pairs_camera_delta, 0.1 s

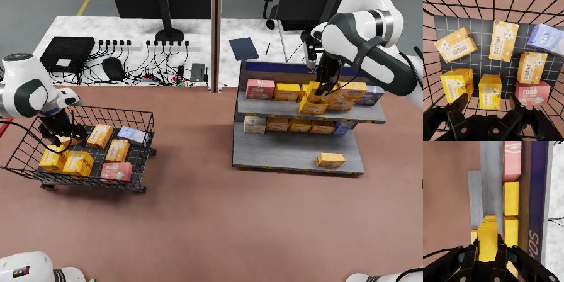R 385 -189 869, 0 54 84, 8 -84 54, 34. L -514 19 890, -1 68 73, 100 4 -2, 89. Camera 1011, 0 -54 -84

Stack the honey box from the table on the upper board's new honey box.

R: position x=+0 y=+1 z=+4 rotation rx=-0.1 ry=-0.1 rz=-0.1 grip=-34 | L: position x=+0 y=+4 z=+2 rotation rx=+0.1 ry=+0.1 rz=+0.1
